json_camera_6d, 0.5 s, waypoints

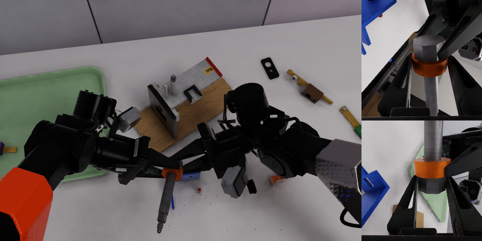R -7 79 811, -93 36 5, -31 -69 -66, 30. L -23 97 793, 90 28 34, 43 -48 -76, 38. Camera 912, 0 -36 -93
{"right": {"position": [-0.007, 0.079, 0.811], "rotation": [0.199, 0.626, -0.754, -0.306, -0.691, -0.655], "gripper": 0.030}, "left": {"position": [-0.023, 0.097, 0.793], "rotation": [0.049, -0.830, 0.556, 0.433, -0.484, -0.761], "gripper": 0.038}}

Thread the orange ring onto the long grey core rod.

{"right": {"position": [-0.007, 0.079, 0.812], "rotation": [0.193, 0.629, -0.754, -0.305, -0.692, -0.655], "gripper": 0.000}, "left": {"position": [-0.022, 0.096, 0.793], "rotation": [0.051, -0.837, 0.545, 0.431, -0.474, -0.768], "gripper": 0.052}}
